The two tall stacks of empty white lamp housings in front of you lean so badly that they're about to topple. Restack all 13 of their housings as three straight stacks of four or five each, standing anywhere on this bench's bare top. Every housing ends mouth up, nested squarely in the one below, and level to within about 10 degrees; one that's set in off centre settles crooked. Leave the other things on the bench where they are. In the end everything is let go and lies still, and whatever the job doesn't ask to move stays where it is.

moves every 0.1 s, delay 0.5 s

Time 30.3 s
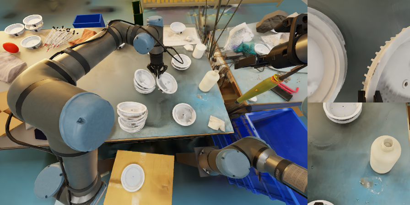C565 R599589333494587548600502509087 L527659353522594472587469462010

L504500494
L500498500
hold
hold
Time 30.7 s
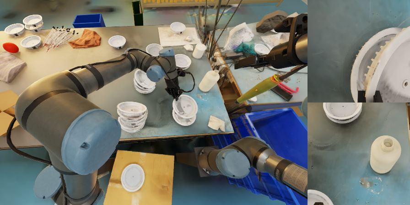C565 R599589333494587548600502509087 L548668326536584459563445445010

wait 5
L501514500
L501539501
L500551500
L499536498
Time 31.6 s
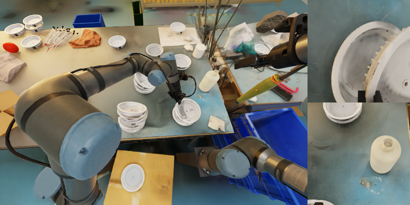C565 R599589333494587548600502509087 L549668325537583459562445444010

L499513499
L500503499
L500502500
L500502500
L500502500
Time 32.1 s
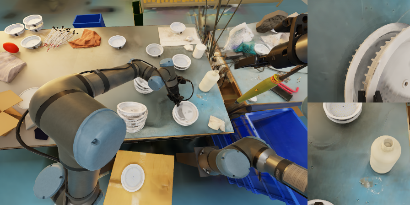C565 R599589333494587548600502509087 L549681325537583459562445444010

L500502499
hold
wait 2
L500501500500500501525
L500500500500500500525
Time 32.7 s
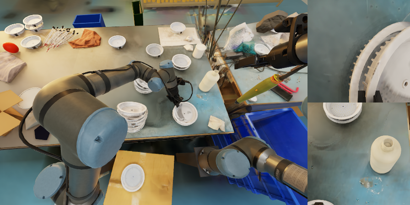C565 R599589333494587548600502509087 L549681325537583459562445444010

L500499500500500500525
L499499500500500500516
L497492504
L494487507
L487468516
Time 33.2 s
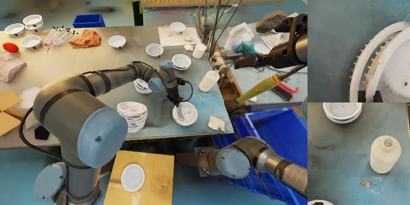C565 R599589333494587548600502509087 L549681325537583458562445444025

L480454523
L485463519
L493484508
hold
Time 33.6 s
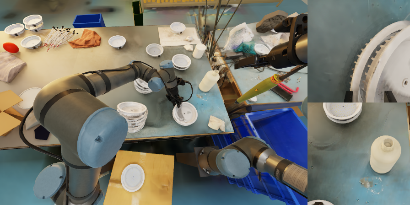C565 R599589333494587548600502509087 L548680326536583458562445444035

hold
hold
hold
L487495513501496503500
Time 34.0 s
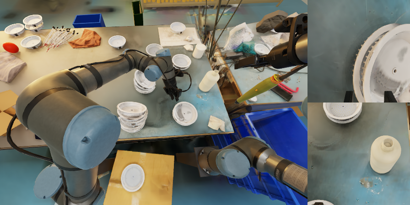C565 R599589333494587548600502509087 L543668332536583459562445444035

L452485546503486511500
L402470584505473522500
L421475566504479517500
L400467569506474520500
L380460568507469523500
L393463560506473520500
L411468540504478516500
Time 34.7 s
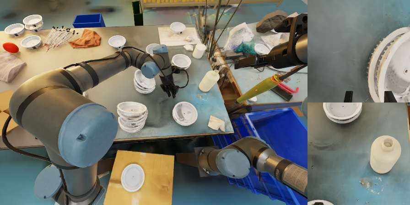C565 R599589333494587548600502509087 L523662350530590469580459456035

L438477524503485511500
L448481520502486509500
L487494505501496502500
hold
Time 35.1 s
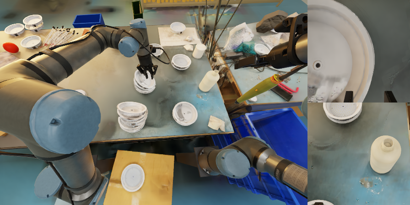C565 R599589333494587548600502509087 L488651372515597483597482482035

hold
hold
hold
L501516498
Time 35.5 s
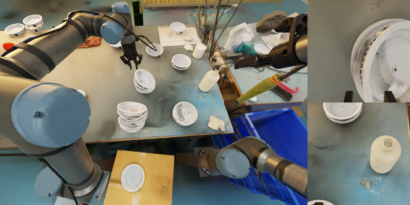C565 R599589333494587548600502509087 L473645378508599487600492495035

L503545494
L504558492
L504540494
L502514498
L501502499
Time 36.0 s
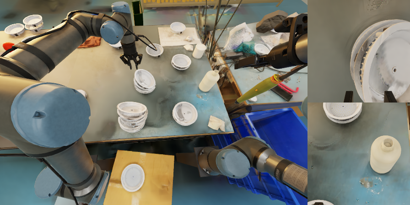C565 R599589333494587548600502509087 L473648378508599487600492496035

L501502499
L501502499
hold
hold
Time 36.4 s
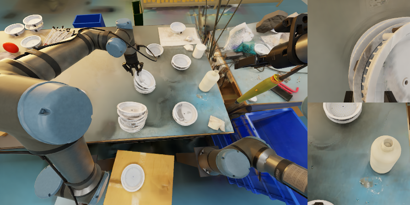C565 R599589333494587548600502509087 L473660376508599487600492496035

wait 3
L500500500500501501465
L500500500500501501465
L500499501500500501466
L500499501500500500481
L500499501500500500490
L500499501500500500490
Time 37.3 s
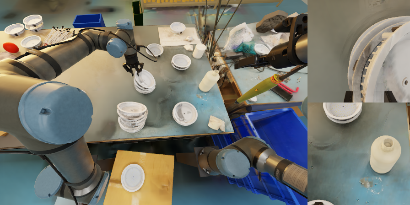C565 R599589333494587548600502509087 L474660376508599487600492496035

L502495501500500500490
L505491501
L511481502
L516473502
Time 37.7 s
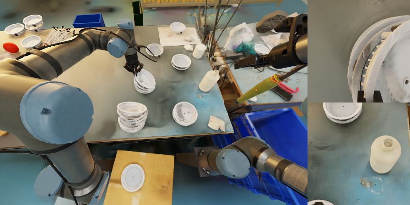C565 R599589333494587548600502509087 L474660376507599487600492495010

L519467503
L519468502
L513479502
L506492500
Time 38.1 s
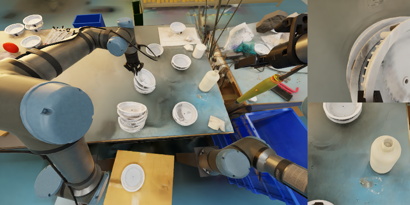C565 R599589333494587548600502509087 L475657376507599487600492495010

hold
hold
hold
hold
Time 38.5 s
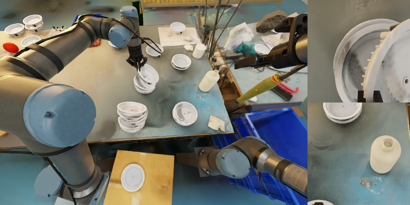C565 R599589333494587548600502509087 L482646378507599487600492495010

L518505491500504497490
L561517469499513488490
L614530435499525477490
L590522446499520482490
L599521426499524478490
L603519408499526475490
L590517416498523478490
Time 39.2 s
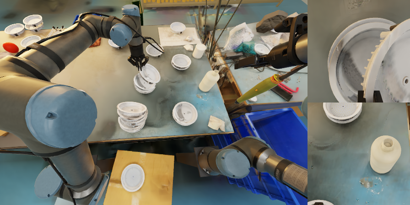C565 R599589333494587548600502509087 L489649374511598486599488490010

L565509428499518483490
L541504449499513488490
L534505456499511490490
L508498490500503497490
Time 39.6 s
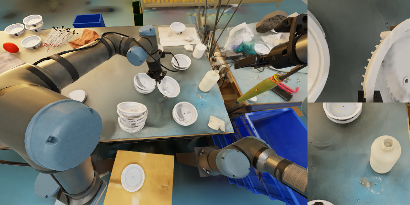C565 R599589333494587548600502509087 L533660340536590474579456458010

L500498501
L500498501
L500498501
L500498501
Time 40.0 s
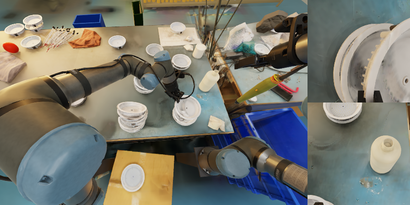C565 R599589333494587548600502509087 L547662322544583467565445448010

L500498501
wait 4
L500514500
L500540500
L500552500
